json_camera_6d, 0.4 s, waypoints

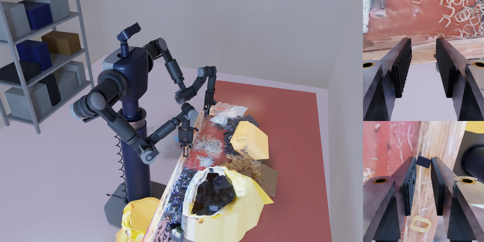R 26 203 1976, 0 83 55, -99 -6 10, 15. L 168 -46 2149, -7 77 64, -42 55 -72, 25. Camera 1319, 0 -83 -56
{"right": {"position": [0.026, 0.203, 1.976], "rotation": [-0.116, 0.549, -0.828, -0.993, -0.063, 0.097], "gripper": 0.015}, "left": {"position": [0.168, -0.046, 2.149], "rotation": [0.903, 0.321, -0.285, -0.423, 0.553, -0.718], "gripper": 0.025}}

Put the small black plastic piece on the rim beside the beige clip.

{"right": {"position": [0.020, 0.201, 1.987], "rotation": [-0.097, 0.555, -0.826, -0.995, -0.052, 0.082], "gripper": 0.000}, "left": {"position": [0.168, -0.046, 2.150], "rotation": [0.904, 0.318, -0.285, -0.421, 0.549, -0.723], "gripper": 0.027}}
